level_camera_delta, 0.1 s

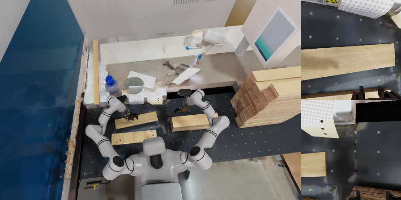R 205 1130 516, -21 97 10, 97 19 18, 51. L -148 1129 460, 29 96 4, 95 -29 14, 32. Camera 1288, -2 87 49, 100 2 0

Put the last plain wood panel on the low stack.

R463509505500499501498 L465511500499498500499
